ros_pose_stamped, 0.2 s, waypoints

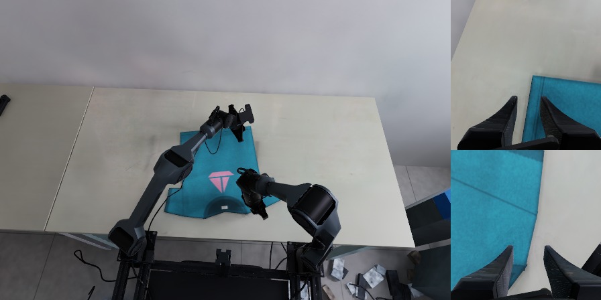R 169 -118 36, -9 -19 -98, -82 -54 18, 38. L 536 -55 37, 43 -38 -82, -89 -32 -32, 31. Camera -127 -18 1044, 47 3 -88, 7 -100 1
right_pose: {position: {x: 0.1688, y: -0.1183, z: 0.0360}, orientation: {x: 0.878, y: -0.468, z: 0.005, w: 0.105}}
right_gripper: {position: 0.0380}
left_pose: {position: {x: 0.5361, y: -0.0553, z: 0.0370}, orientation: {x: 0.753, y: -0.585, z: 0.302, w: 0.021}}
left_gripper: {position: 0.0308}

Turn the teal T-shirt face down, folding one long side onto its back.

right_pose: {position: {x: 0.1676, y: -0.1206, z: 0.0264}, orientation: {x: 0.876, y: -0.471, z: 0.001, w: 0.106}}
right_gripper: {position: 0.0381}
left_pose: {position: {x: 0.5382, y: -0.0554, z: 0.0335}, orientation: {x: 0.752, y: -0.583, z: 0.307, w: 0.017}}
left_gripper: {position: 0.0304}
